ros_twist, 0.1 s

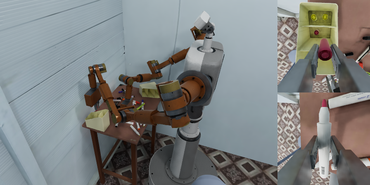R 380 125 70, 5 28 -96, 13 -95 -28, 14. L 565 159 156, 0 0 -100, 4 -100 0, 15. Camera -75 994 971, 31 -77 -56, -93 -37 0

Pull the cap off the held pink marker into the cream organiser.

right_twist: {linear: {x: -0.061, y: 0.035, z: -0.025}, angular: {x: -0.10, y: 0.15, z: -0.72}}
right_gripper: {position: 0.000}
left_twist: {linear: {x: 0.000, y: 0.000, z: 0.000}, angular: {x: 0.00, y: 0.00, z: 0.00}}
left_gripper: {position: 0.000}
